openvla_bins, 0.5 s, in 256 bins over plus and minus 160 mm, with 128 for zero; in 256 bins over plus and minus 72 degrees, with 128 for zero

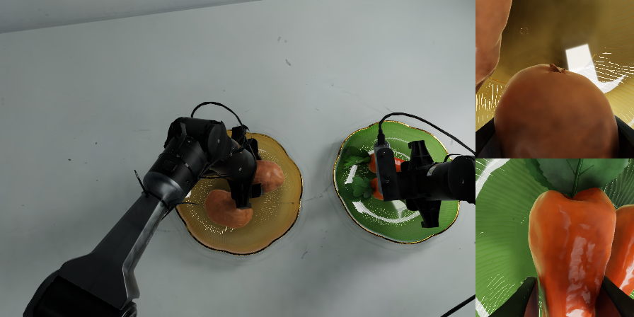R 308 53 721, -2 13 99, -10 -99 13, 33. L 34 33 732, 41 27 87, -5 -95 32, 55. Camera 750, 0 -36 -93

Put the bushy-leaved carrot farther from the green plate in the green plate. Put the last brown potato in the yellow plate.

128 132 137 125 128 128 0 127 132 138 128 128 128 36
